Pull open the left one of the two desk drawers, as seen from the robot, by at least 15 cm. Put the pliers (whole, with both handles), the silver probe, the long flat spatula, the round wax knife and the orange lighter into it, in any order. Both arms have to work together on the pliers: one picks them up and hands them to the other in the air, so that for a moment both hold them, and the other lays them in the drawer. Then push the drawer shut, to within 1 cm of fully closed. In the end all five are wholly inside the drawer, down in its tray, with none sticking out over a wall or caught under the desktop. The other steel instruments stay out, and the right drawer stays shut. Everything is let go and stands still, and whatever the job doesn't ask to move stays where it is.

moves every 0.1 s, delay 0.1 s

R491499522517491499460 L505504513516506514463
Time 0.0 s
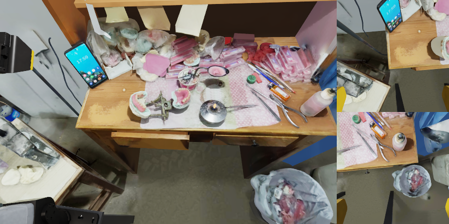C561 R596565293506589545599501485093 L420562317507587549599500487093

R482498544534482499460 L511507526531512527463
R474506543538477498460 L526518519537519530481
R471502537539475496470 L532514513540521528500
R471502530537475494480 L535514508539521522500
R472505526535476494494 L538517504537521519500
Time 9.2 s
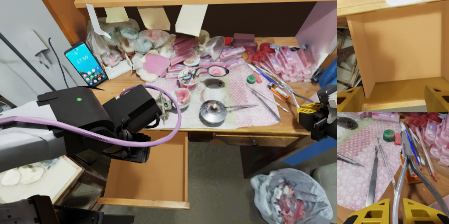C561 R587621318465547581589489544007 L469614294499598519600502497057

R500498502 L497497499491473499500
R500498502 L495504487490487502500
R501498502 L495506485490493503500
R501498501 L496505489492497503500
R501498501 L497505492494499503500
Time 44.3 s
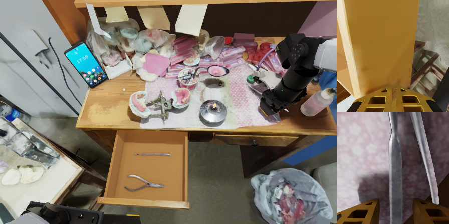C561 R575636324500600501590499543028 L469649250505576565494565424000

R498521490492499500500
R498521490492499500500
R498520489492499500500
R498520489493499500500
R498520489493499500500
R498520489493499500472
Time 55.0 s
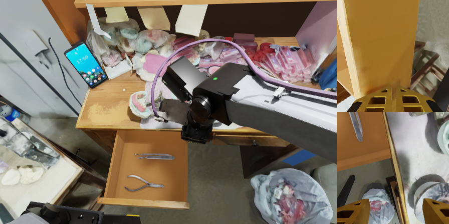C561 R516617307493597525529478593047 L469649250505576565494565424000

R575498525491516495500
R575503525489517495500
R573501529491517497500
R572503532492517498500
R572510534492517499500
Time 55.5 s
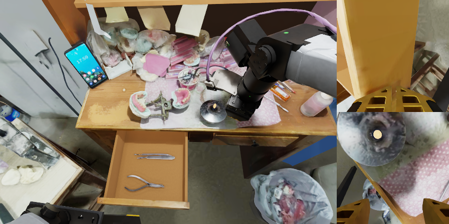C561 R548614321504598520555481582047 L469649250505576565494565424000

R572514535493517500500
R574515534495517500500
R576516533497518499500
R568520527496515500500
R559524524495513500500
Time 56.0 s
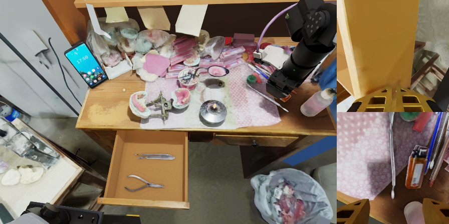C561 R581616335510598518576481562047 L469649250505576565494565424000

R536534516493507501500
R517541510492504502500
R503535503493500502500
R500524504495500501500
R498514504497499501500
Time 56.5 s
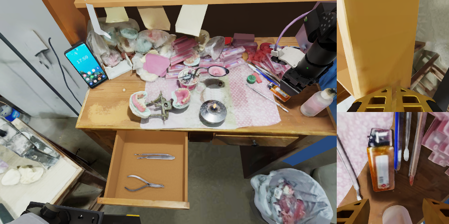C561 R591624338511599512581484556047 L469649250505576565494565424000

R499513504
R498513503497499501500
R496512502497498501500
R496512502497498501500
R497512502497499501500
R497513502497499501500
R497512502497499501500
R497512502497499501500
R497512502497499501500
R497512502497499501500
R497512502497499501500
R497511503
R497509502
R497504501
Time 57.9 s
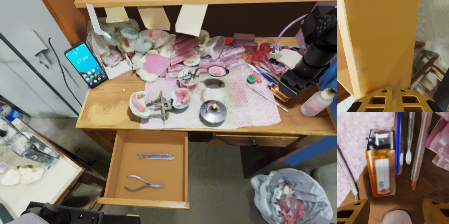C561 R590627338511599510581486557047 L469649250505576565494565424000

R498500501
R498500501
R498500501
R498500501
R498500501
R498500501
R498500501
R498500501
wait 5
R499507496498500500500
R497513492496499500500
R497516490495499500500
R498519489494500500500
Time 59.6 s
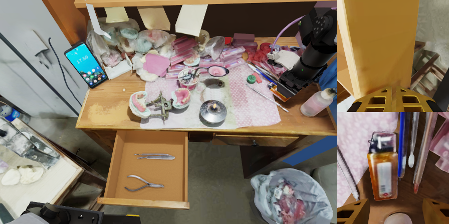C561 R590628338511599509581486558047 L469649250505576565494565424000

R499522488493500501500
R500523488493500501500
R501522488493500500500
R501521488493500500500
R501519490494500500500
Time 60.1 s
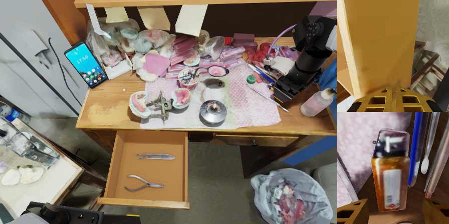C561 R589634337510599504580490558047 L469649250505576565494565424000

R501517491495500500500
R501516491495500500500
R501516491495500500500
R501516491495500500500
R501516491495500500500
R501516491495500500460
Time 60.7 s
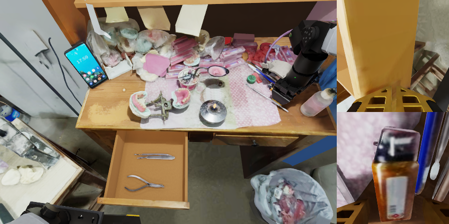C561 R589636336510599502580491559047 L469649250505576565494565424000

R501516491495500500460
R502514492495501500472
R502514493496501500473
R502514493496501500473
R502513493496500500490
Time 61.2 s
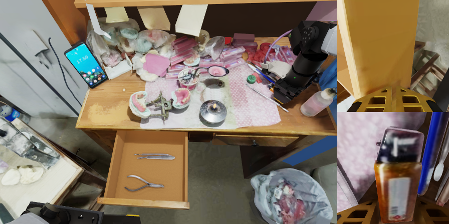C561 R589636336509600502580492559028 L469649250505576565494565424000

R503511494497500500490
R503511494497501500490
R502511494497501500490
R502496497501500499490
R502480500505500499490
R503461504510501499490
R503442507515501498490
R503443507515501498490
R503448506514500498490
R503462503510500499490
R503474501506500499490
R503479500505501499490
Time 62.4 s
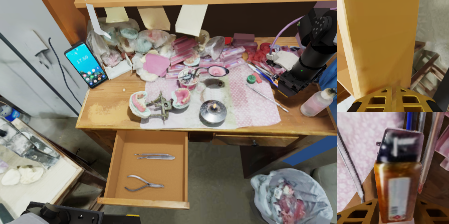C561 R589628338509599509580487558028 L469649250505576565494565424000

R503480500505501499490
R503480501505501499490
R503480500505501499490
R503480500505500499490
R503480501505500499490
R503480500505501499490
R503480500505501499490
R503480501505501499490
R503480501505500499490
R503480501505501499490
R503480501505501499490
R503480501505501499490
R503480501505500499490
R503480501505500499490
R500500500500500500490
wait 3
R502499502501500499490
R503498503
R506488502504501498490
R510477501507502497490
R509478501507502497490
R507478501506501497490
R506477503507501498490
R506477503507501498490
R503478502506501499490
R500479501505500500490
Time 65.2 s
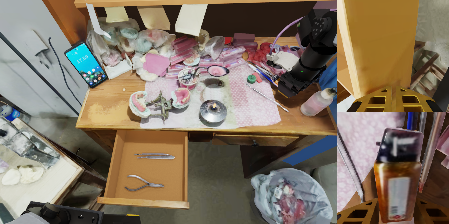C561 R589628337510599509580486558028 L469649250505576565494565424000

R500479501505500500490
R501479501505500500490
R501479502505500500490
R501479502505500500490
R501479502505500500490
R501479502505500499490
R501479502505500499490
R501479502505500500490
R502479502505500500490
R502479502505500500490
R501479502505500500490
R501479502505500500490
R501479502505500499490
R500500500500500500490
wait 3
R501499498
R500500496498500500490
R502486498501501500490
R504473499505501500490
R504473500505501500490
R503474500505501500490
R503474500505501500490
R503474500505501499490
R502477501505500499490
R501479503505500500490
R501479503505500500490
R501479503505500500490
R501479503505500499490
R501479503505500499490
R501480503505500500490
R501481502505500500490
R501481502505500500490
R501482502505500499490
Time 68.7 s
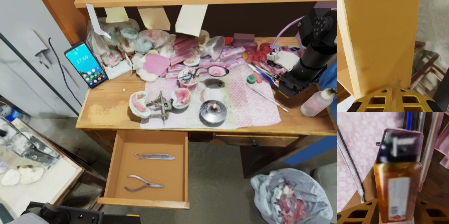C561 R589627337510599510580486558028 L469649250505576565494565424000

R501483502504500499490
R501484502504500500490
R501485502504500500490
R501485502504500500490
R501485502504500500490
R501485502504500500490
R501485502504500499490
R501485502504500499490
R501485502504500500490
R501485502504500500490
R501485502504500500490
R501489501503500500490
R501496500501500500490
R500500500500500500490
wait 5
R474486495507496503490
R449473489514492506490
R430463477516488507490
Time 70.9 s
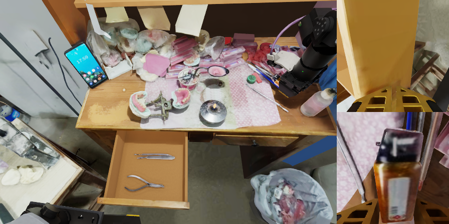C561 R586627334509599510579486560028 L469649250505576565494565424000

R419453476519485508490
R421460475518485508490
R425476469514485508490
R426489465510484508490
R424494464509483509490
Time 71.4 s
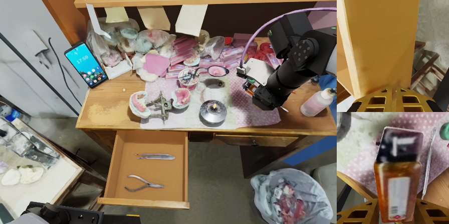C561 R554616319498597526562481576028 L469649250505576565494565424000

R423492464509482510490
R423490464509481511490
R423490464509481512490
R422492463508481512490
R424502463504482511490
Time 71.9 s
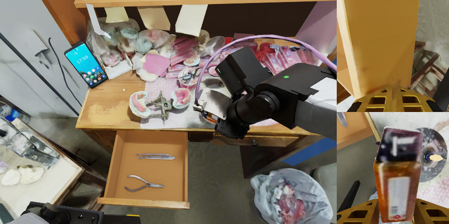C561 R524616302483594528538480590028 L469649250505576565494565424000

R426511463501482509490
R429521466498484507490
R429532467496486504490
R440546471493489499490
R448550477492492497490
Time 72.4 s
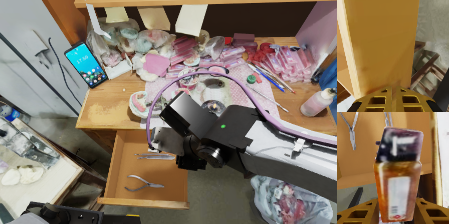C561 R498626285476595518513485598028 L469649250505576565494565424000

R462556490492496495490
R473564499491499492490
R481571503491501491490
R485573504492501490490
R492561502494501491490
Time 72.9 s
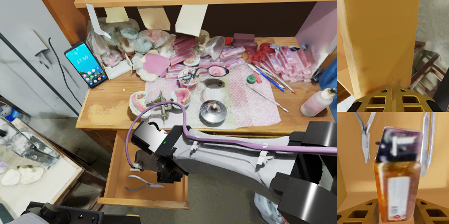C561 R490654282491599504508497600028 L469649250505576565494565424000

R498547501496500491490
R499530501498500494490
R498521503499500496490
R499517501499500497490
R501518500499500497490
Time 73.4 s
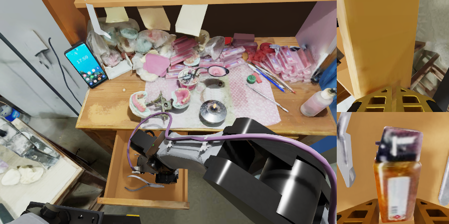C561 R489666283497600500508501600028 L469649250505576565494565424000

R502515499499501497514
R501511500499501497513
R500507501500500498512
R500506501
R503507499
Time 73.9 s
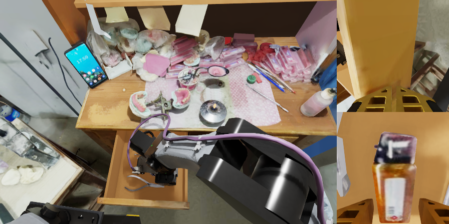C561 R489668283498600499508501600040 L469649250505576565494565424000

R503507499
R503507499
R503507499
R504506498
R505506497
R505505498
R505505498
R505505498
R505505498
R505505498
R504505498
R504505497
R504504498
R503503498
R503503498
R503503498
R503503498
R503503498
R503503498
R503503498
R503503498
R503503498
R503503498
R508475493500500501500
R513447487502499503500
